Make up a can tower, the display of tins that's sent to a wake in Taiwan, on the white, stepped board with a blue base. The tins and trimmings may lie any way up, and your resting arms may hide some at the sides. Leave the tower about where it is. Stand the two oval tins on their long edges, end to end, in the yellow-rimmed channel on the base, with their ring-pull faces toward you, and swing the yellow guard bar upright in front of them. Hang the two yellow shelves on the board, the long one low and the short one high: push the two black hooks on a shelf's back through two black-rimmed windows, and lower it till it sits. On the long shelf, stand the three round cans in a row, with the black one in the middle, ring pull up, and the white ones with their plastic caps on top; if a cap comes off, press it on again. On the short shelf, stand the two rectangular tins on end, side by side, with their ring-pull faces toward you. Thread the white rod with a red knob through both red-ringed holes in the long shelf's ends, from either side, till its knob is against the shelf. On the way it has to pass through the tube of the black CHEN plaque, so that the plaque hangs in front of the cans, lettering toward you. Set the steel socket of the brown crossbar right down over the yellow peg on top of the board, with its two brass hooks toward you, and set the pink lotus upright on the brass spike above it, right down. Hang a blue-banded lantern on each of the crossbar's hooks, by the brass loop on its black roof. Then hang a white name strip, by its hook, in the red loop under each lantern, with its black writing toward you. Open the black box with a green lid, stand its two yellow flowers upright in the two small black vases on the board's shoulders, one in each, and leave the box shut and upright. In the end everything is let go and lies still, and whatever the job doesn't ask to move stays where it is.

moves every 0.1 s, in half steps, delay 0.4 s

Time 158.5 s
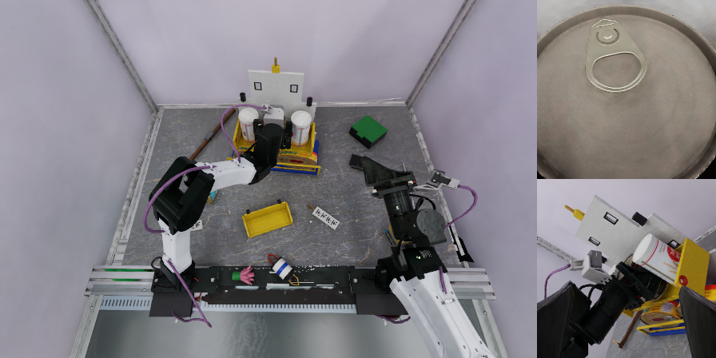C560 R560640345485477596550582527076 L498676402512524596599499488072

L507490503505506502490
L505490502504504502490
L503492503
L501496503
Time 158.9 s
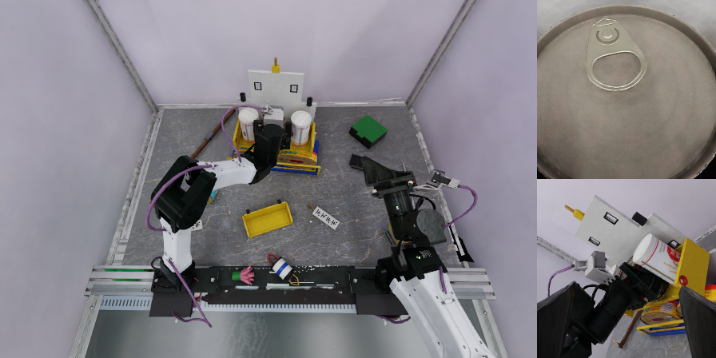C560 R560640345485477596550582527076 L498677402512524596599500488072

hold
hold
hold
hold
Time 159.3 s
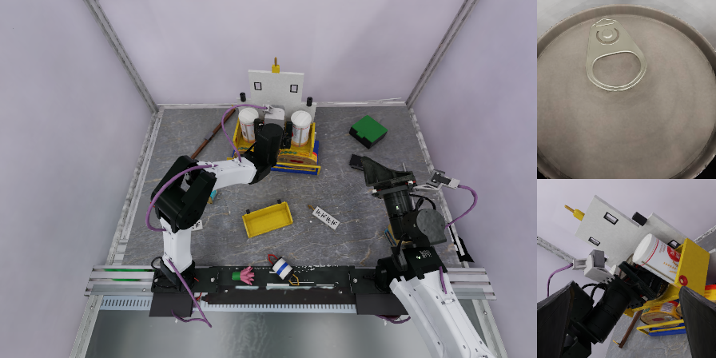C560 R560640345485477596550582527076 L499676403513523596599500486072

L501508498503500499490
L500516500
L498518499
L499518497
L499518497
L499518497
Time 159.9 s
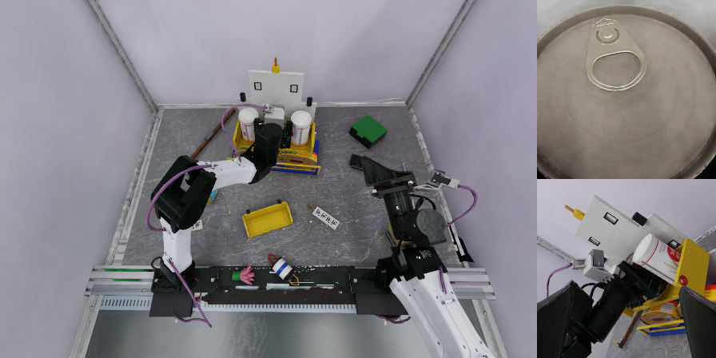C560 R560640345485477596550582527076 L499676403513522597599501486072

L499518497
L499518497
L499518497
L499518497
L499518497
L499518497
L499518497
L499518497
L499518497
L500520500
L499520502502500495490
L499530502502500495490
L499540502502500495490
L497550501
L496556498498500499490
L493536497495500502490
L492520494493498506490
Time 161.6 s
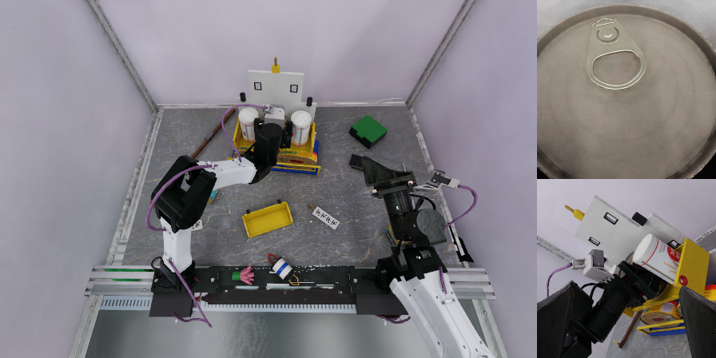C560 R560640345485477596550582527076 L499676403514522597599501486072

L492520494493498506490
L492520494494498504490
L492522494494500504490
L492522494492500503490
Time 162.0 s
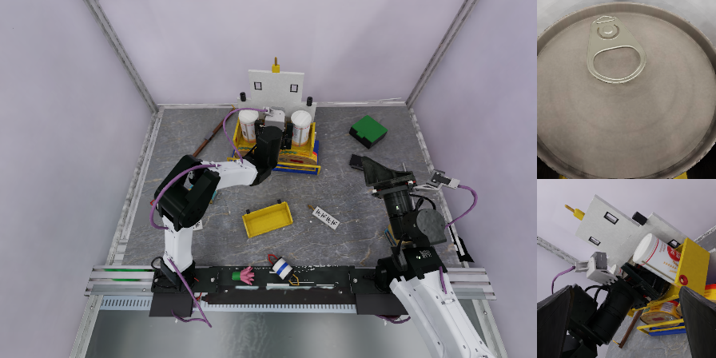C560 R560640345485477596550582527076 L499677403514520597599500486072

L493522492491500505490
L492522494493500506490
L492520494494498504490
L492522494494498504490
L492522494493498506490
L492522494494500504490
L492522494492500503490
L493522492492500503490
L492522494494500504490
R502502501500502500460 L493512497497498503514
R505504502498504499460 L496502498500498500509
R500534504487508494460 L490502478500496500509
R494562508474510489483 L486508452498494499500
R480586500468510483488 L483510420494494499500
R476600494465510480500 L481510397492494499500
R472604483465510475500 L482494384492496483500
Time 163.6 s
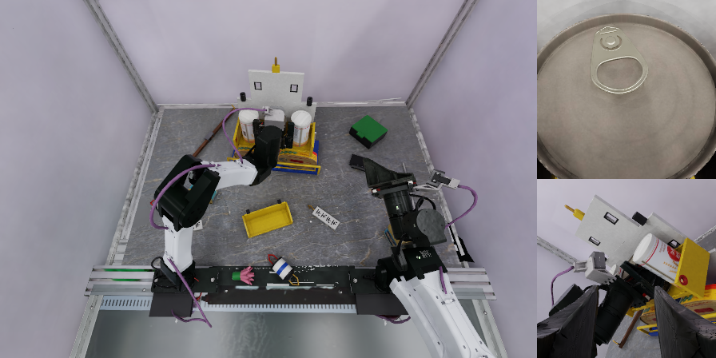C560 R560640345486477596550582527035 L499676404514517598599498486081

R473610477467512472500 L477482385494496469500
R472612470469512471500 L464478390495496458500
R472612465471512472500 L454478398497496453500
R473618462473512472500 L443482407496498454500
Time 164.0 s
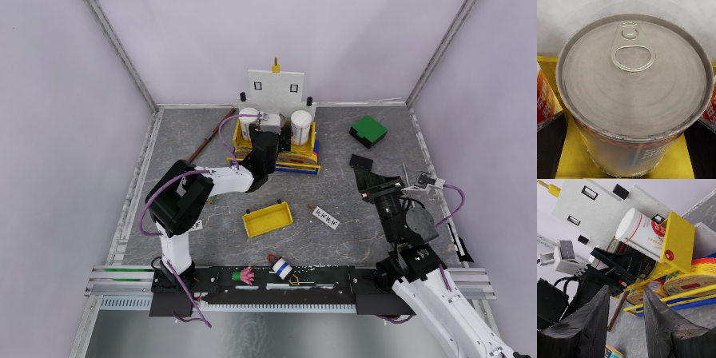C560 R554648344483489598554582518021 L497672397512514598599495489081

R471620456474512471500 L437490415496500456500
R463616446478510470500 L438494419495506458500
R453608439482506468500 L437500421494508460500
R453610435488502459500 L432516426490510465500
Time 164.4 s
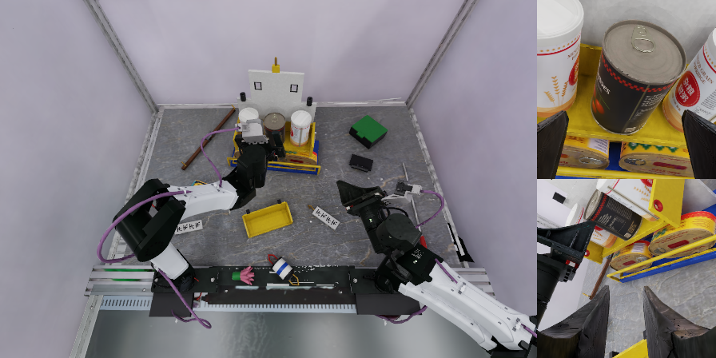C560 R544658337478503597561578512021 L491661383512506599596473490081

R456606436491500457500 L430530431485512469500
R456588443500496456500 L431538434484514471500
R452576446505492454500 L435546436484516473500
R451566458514486449500 L441554436484518473500
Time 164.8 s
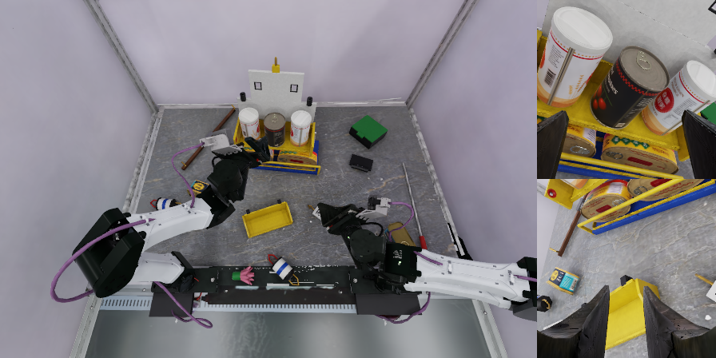C560 R532674326472518594573568508021 L480650371512495599585449487081

R447556467522482446500 L446558439482520472500
R466540493527482451500 L453564444481522474500
R482532511529484454500 L459570449480522476500
R492516523527484464500 L472580459479522479500
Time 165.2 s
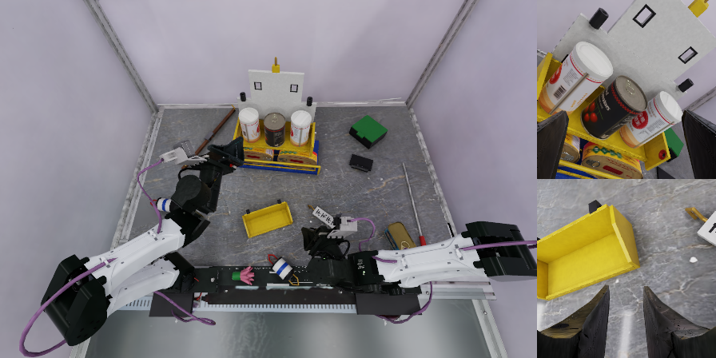C560 R522691315470531590589543515021 L465640362511483598570432480081

R499512526523486469500 L483588468477522483500
R510510531520488474500 L489580480478516490500
R513508530517490477500 L490568489480510495500
R513510530512492483500 L504570500478510501500
